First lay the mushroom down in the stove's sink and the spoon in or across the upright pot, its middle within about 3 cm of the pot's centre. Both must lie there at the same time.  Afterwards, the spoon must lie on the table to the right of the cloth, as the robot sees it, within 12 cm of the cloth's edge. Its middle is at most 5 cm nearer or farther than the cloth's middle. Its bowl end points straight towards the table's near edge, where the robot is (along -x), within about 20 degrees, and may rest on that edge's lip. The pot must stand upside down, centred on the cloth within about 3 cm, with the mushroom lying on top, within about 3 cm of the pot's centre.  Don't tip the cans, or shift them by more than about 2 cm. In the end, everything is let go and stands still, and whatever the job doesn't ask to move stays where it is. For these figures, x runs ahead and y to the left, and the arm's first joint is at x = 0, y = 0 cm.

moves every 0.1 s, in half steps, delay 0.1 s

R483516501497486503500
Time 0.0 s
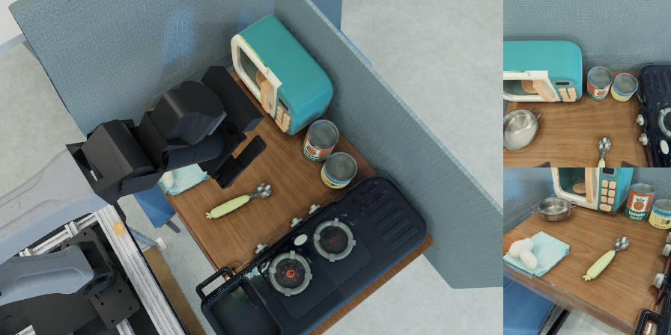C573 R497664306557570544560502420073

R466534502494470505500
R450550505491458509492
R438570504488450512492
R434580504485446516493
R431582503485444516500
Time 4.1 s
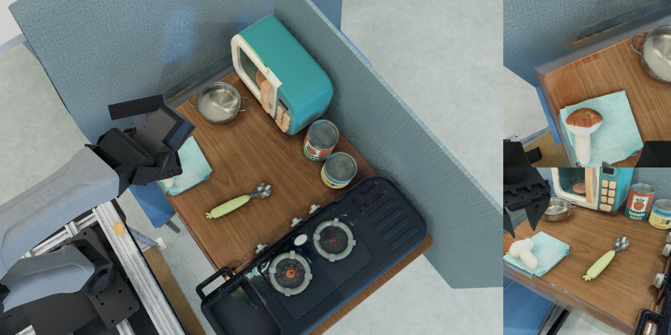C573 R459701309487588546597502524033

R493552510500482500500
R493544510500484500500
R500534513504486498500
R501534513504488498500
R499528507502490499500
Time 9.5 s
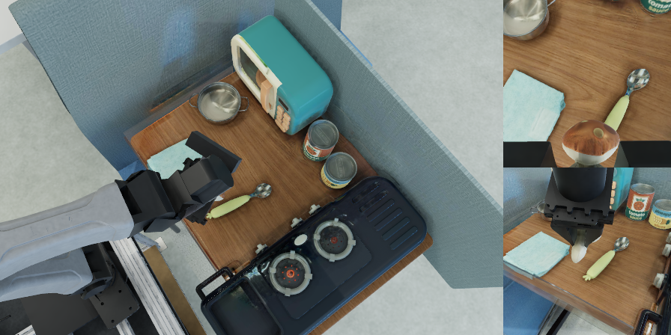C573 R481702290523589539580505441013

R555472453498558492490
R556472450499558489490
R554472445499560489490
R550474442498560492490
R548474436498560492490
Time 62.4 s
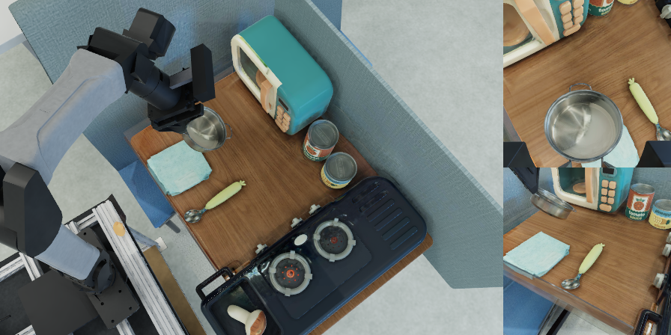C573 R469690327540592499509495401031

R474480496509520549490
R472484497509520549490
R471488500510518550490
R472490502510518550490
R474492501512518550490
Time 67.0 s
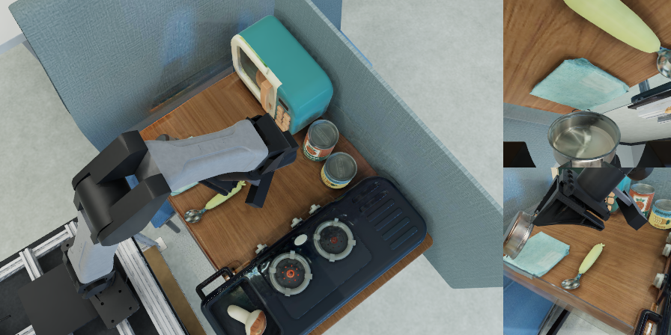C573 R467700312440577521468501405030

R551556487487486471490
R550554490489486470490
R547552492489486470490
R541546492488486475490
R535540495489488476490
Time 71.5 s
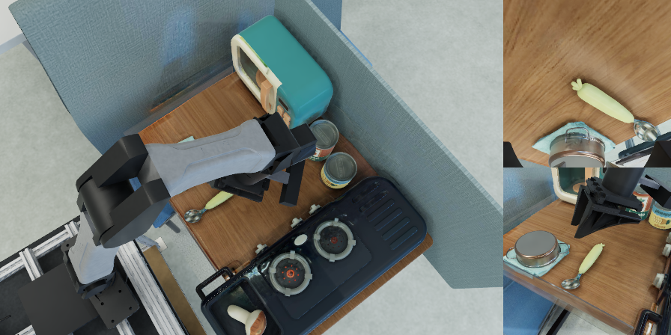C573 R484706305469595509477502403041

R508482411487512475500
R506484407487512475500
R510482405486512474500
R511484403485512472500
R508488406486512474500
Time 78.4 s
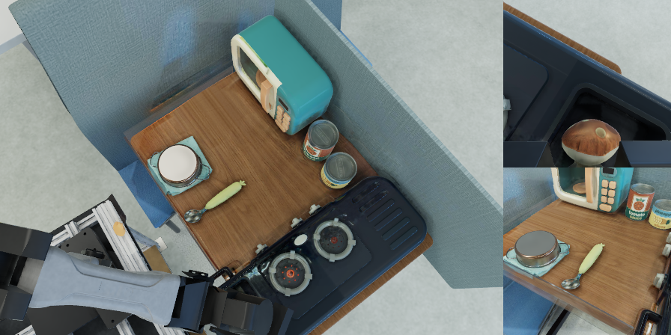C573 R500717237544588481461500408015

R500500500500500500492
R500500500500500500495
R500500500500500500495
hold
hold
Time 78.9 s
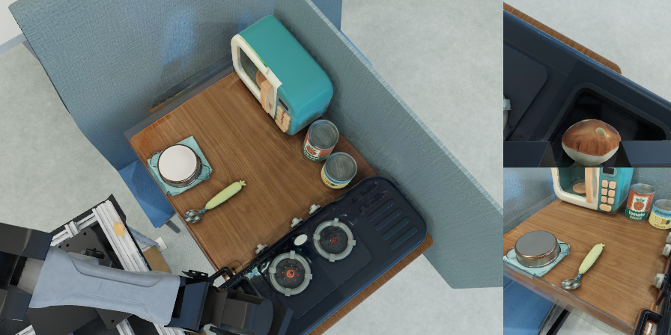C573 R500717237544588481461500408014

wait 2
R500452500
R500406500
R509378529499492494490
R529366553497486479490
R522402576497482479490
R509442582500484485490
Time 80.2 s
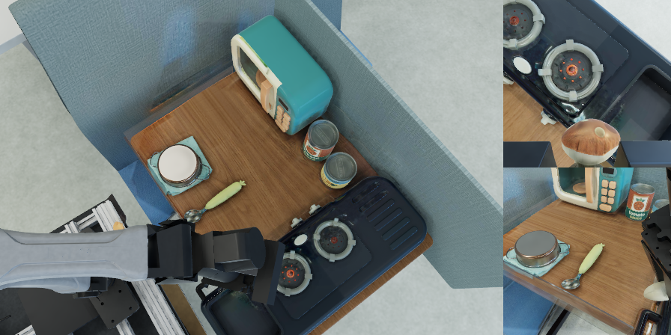C573 R495701260543590493481501402013

R490480551498496492490
R486484546498496492490
R480484553498494492490
R472486568498488495490
R477488546498494495490
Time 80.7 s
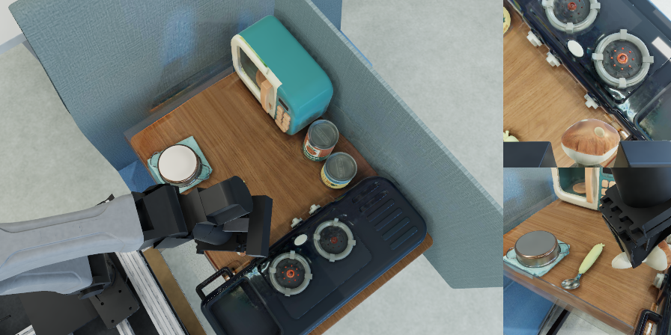C573 R492700275545589498493501400013

R476490544499496494490
R472490550499494494490
R461490564499488494490
R473490543500494496490
R472490539499496494490
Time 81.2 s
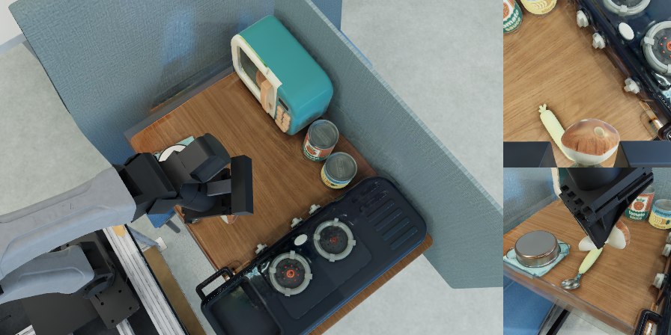C573 R484700289545589504507501400013

R465492544498492495490
R454492558499488494490
R470492540500494496490
R469492538500496496490
R462494546500492496490
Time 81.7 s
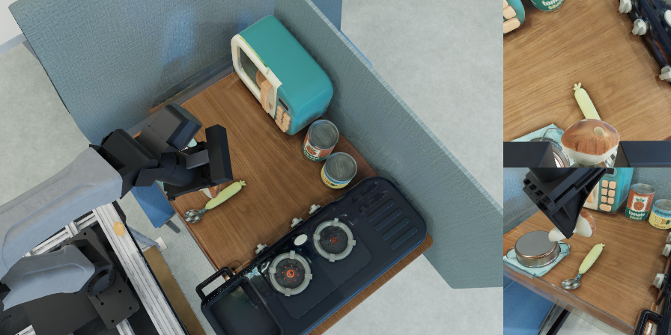C573 R476700298545589508516501401013

R452492559500488496490
R470490545502494495490
R478496543503496492490
R483500545505496491490
R480506549505494491490
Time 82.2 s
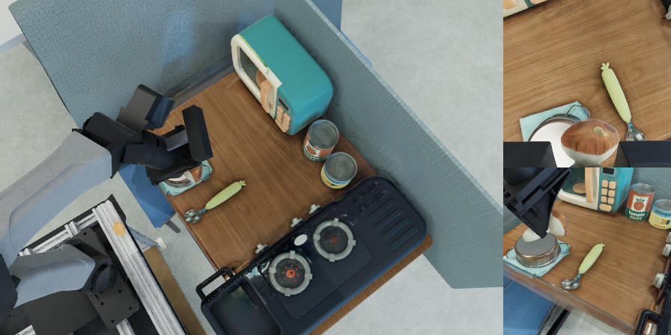C573 R466703307543589511526499404013

R484508538504496494490
R493512523502500495490
R501516513502502495490
R502518505500504496490
R501520497
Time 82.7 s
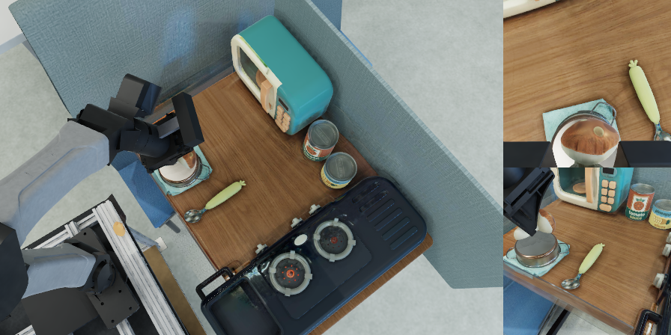C573 R463706314544589515531501405013

R500518496
R501518497
R502516499
R501516497
R501510497
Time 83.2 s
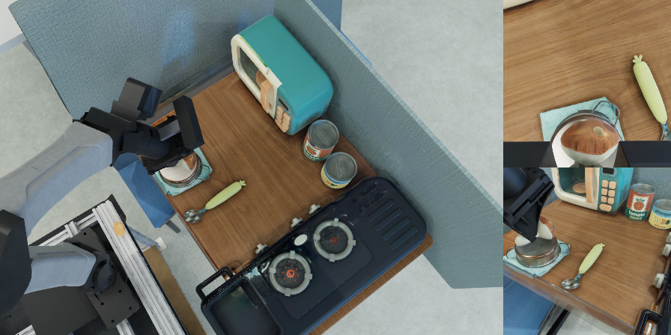C573 R462711314544589515530501405013

R503504497
R504500498
R504500498
R504500498
R504500498
R503500497
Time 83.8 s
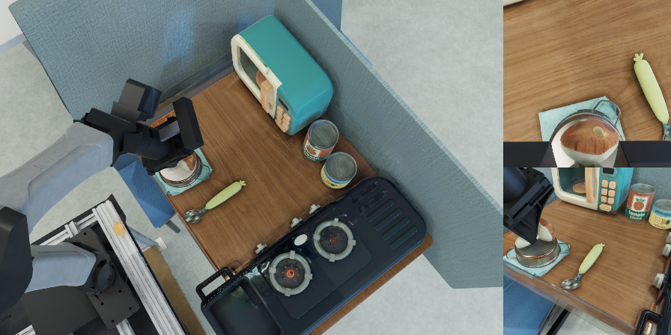C573 R462711314545588514530501405013

hold
hold
hold
hold
hold
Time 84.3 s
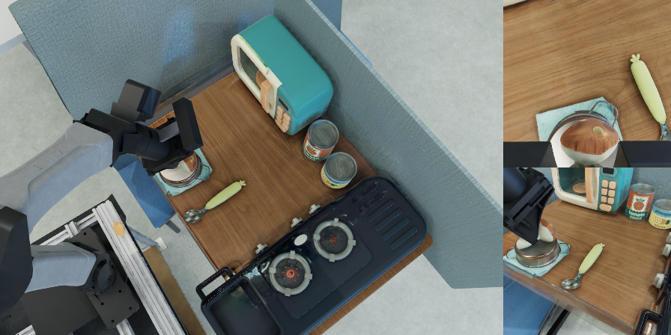C573 R463711314546588513529500404013

R501498502502500499537
R501498502502500499537
R500498500500500500530
R500498500500500500509
hold
hold
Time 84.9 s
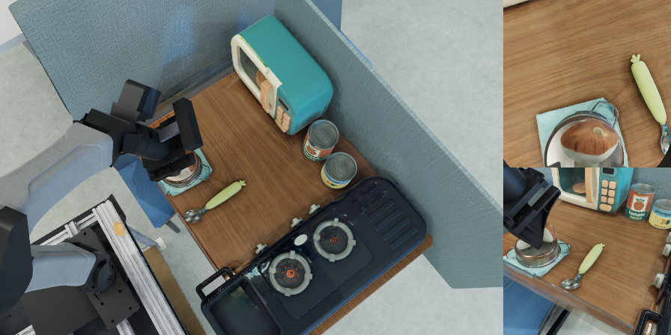C573 R463712314546588514529500404051

hold
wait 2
R489454496
R478410495
R479366512509500496500
R487342534521502493500
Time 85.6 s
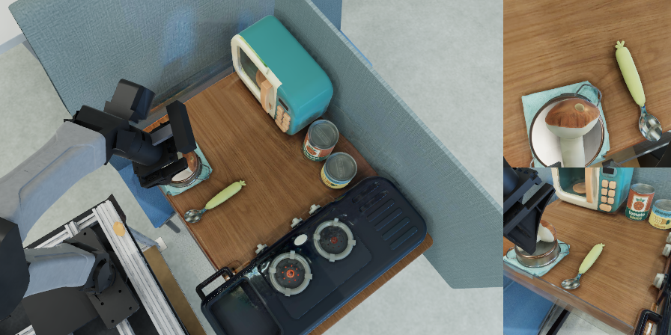C573 R458706308543590507530493405050

R496388530519502494500
R503442525515502495500
R504478514507502497500
R502486508
R504486509
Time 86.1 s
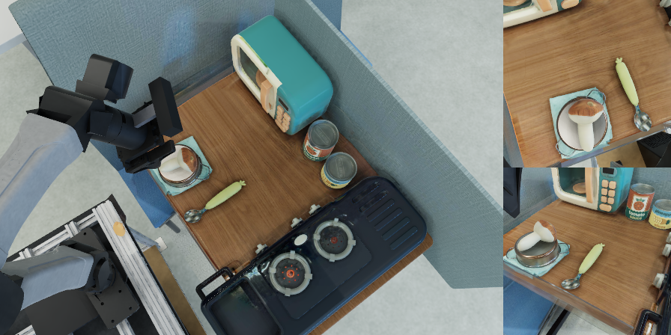C573 R457691311545588513530498405050

R504486509
R504486509
R503488507
R502494504
hold
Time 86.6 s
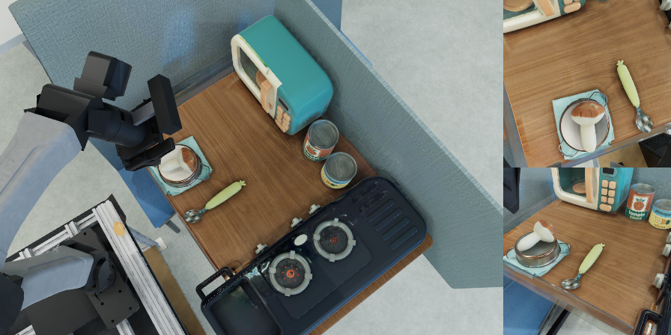C573 R457689312546588514530500404050

hold
hold
hold
hold
hold
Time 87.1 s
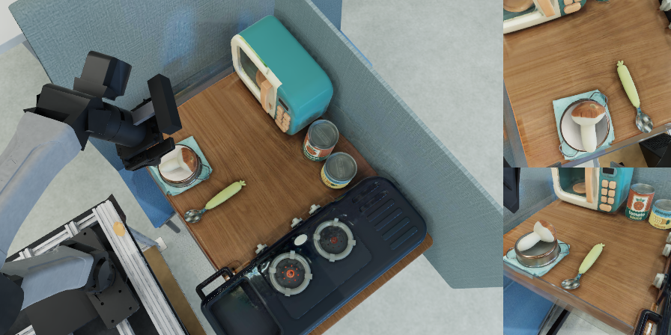C573 R457689312546588514530500404050

hold
hold
hold
hold
hold
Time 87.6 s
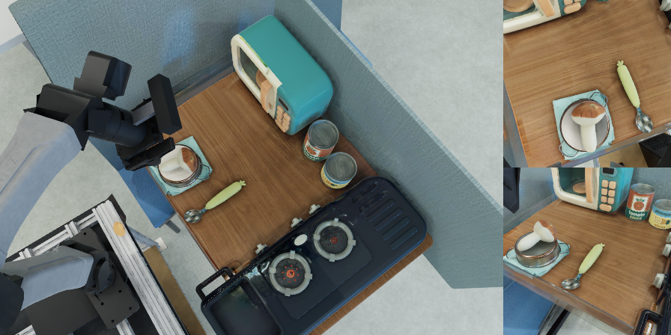C573 R457689312546588514530500404050

hold
hold
hold
hold
hold
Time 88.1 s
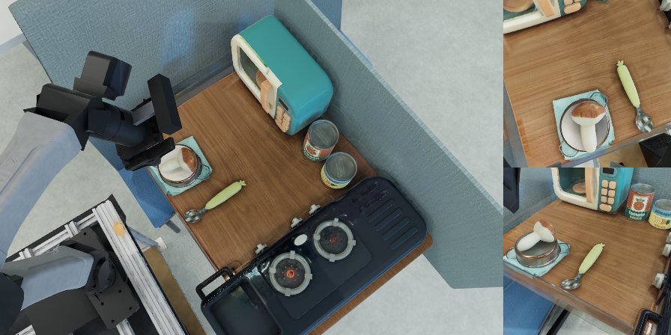C573 R457689312546588514530500404050

done
